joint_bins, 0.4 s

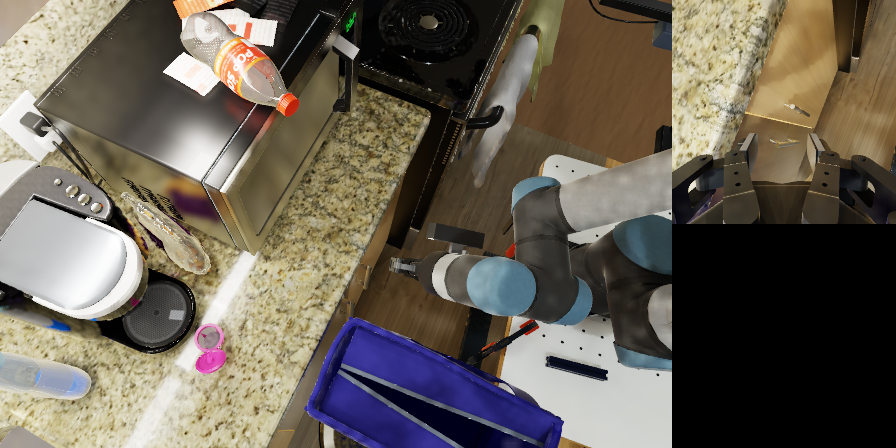R joints -165 -93 144 -161 -111 88, 377 144 470, 40 -27 -87, -90 -26 -34, 45. Camera 412 457 1310, 14 -38 -91, -94 -34 0

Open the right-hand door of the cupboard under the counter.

127 125 141 123 125 144 136
